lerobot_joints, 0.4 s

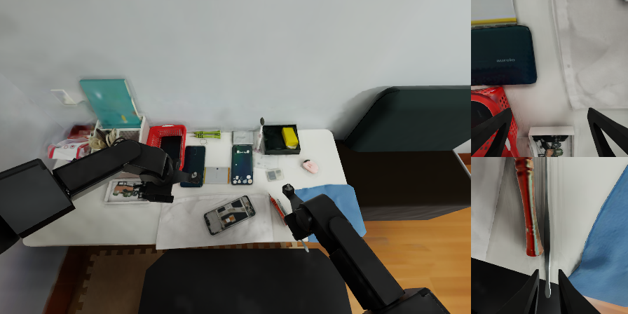R joints 8 13 23 -95 -9 2 83, 348 -159 30, -2 0 -100, 42 -91 0, 21. L joints 33 -38 -64 79 18 -48 -54, 468 228 58, 6 1 -100, -100 7 -6, 84. Torso joints 220. Base. Camera 217 25 669, 50 0 -86, 0 -100 0
{"right_j1.pos": 8.1, "right_j2.pos": 13.5, "right_j3.pos": 22.6, "right_j4.pos": -94.8, "right_j5.pos": -9.3, "right_j6.pos": 1.5, "right_j7.pos": 83.0, "right_grip.pos": 21, "left_j1.pos": 32.9, "left_j2.pos": -38.1, "left_j3.pos": -64.4, "left_j4.pos": 79.3, "left_j5.pos": 18.4, "left_j6.pos": -48.4, "left_j7.pos": -54.1, "left_grip.pos": 84, "t1.pos": 220.0, "forward.pos": 0.0, "left.pos": 0.0, "turn_left.pos": 0.0}

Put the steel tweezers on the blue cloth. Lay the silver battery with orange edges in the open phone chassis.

{"right_j1.pos": 7.2, "right_j2.pos": 15.0, "right_j3.pos": 24.8, "right_j4.pos": -94.8, "right_j5.pos": -10.6, "right_j6.pos": -0.2, "right_j7.pos": 82.8, "right_grip.pos": 21, "left_j1.pos": 33.2, "left_j2.pos": -31.9, "left_j3.pos": -64.2, "left_j4.pos": 76.1, "left_j5.pos": 21.6, "left_j6.pos": -47.4, "left_j7.pos": -59.5, "left_grip.pos": 84, "t1.pos": 220.0, "forward.pos": 0.0, "left.pos": 0.0, "turn_left.pos": 0.0}
